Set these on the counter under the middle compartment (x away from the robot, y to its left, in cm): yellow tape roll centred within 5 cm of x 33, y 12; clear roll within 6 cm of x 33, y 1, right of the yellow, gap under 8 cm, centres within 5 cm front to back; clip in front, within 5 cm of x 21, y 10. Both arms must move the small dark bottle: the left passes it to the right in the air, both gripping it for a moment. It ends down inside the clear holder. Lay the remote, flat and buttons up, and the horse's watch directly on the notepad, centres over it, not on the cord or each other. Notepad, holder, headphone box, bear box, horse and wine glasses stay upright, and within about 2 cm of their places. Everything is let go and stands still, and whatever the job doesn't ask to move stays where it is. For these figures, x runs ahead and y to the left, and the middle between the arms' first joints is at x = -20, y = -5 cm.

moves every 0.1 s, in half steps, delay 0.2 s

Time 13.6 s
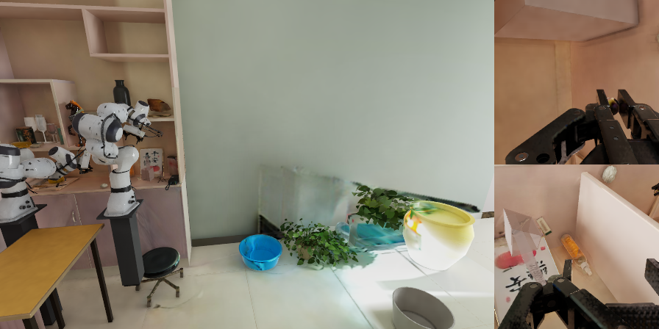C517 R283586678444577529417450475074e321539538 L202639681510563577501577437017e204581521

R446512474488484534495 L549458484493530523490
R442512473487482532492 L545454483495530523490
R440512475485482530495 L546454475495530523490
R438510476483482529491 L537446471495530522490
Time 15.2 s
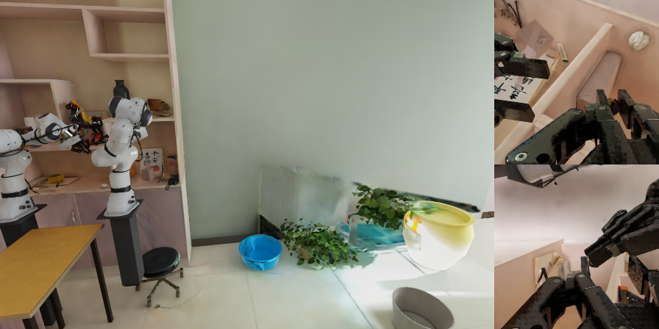C517 R232592658410530469467406504044e341522580 L219599656529580553415546477017e174564507

R469496493484500497500 L491478476500514508490e465498490
R474500498486500497500 L493484478501512506490e465492492
R480498500490500498500 L491488484501510504490
R488498499 L493492492502506502490
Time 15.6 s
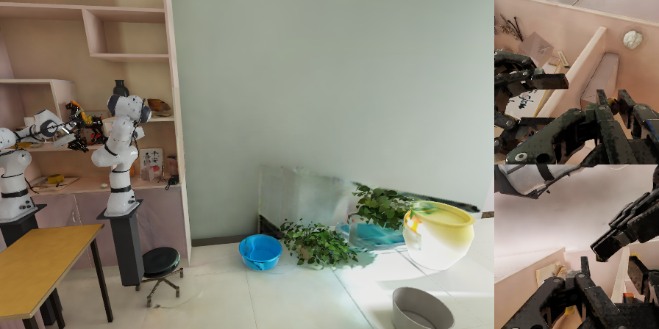C517 R226591656410528466465407515044e338519583 L217596652529581551410541486017e169564505

R490498500494502499500 L493494492499504504490
R487498501493502496500 L494494489499506504490
R484500499493502496500 L495488487501508504490
R484498501493502496500 L493490486501508504490
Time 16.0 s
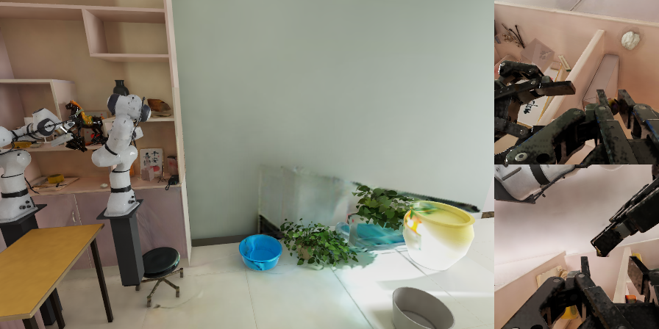C517 R224590655411528465464409519044e337518586 L217594651529582550408539490017e166563505

R487498501494502499500e483492502 L494494489501504504490e478496497
R494500501e485492501 L495496495e484492499
hold
hold
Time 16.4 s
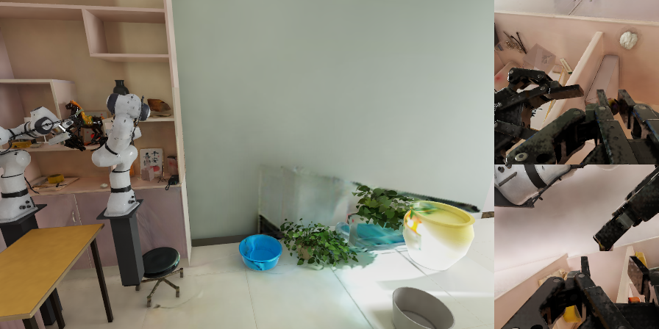C517 R221590655411528464463410523044e335517587 L216593649530582549407537494017e163563504

hold
hold
hold
hold
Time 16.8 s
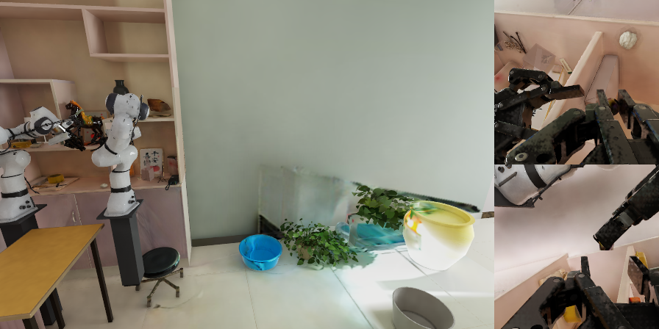C517 R221590655411528464463410523044e334516586 L216593649529582549407537494017e163563504

hold
R487500495
R477502491
R472504488
R481504494
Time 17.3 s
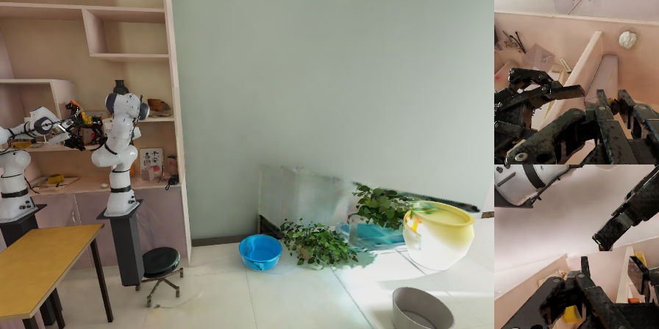C517 R220590654411527464463410523044e334516587 L216593649529582550407537494017e162563504

R486504497500500498492
R486506497500500498492
R484506497500500498494
R484506497
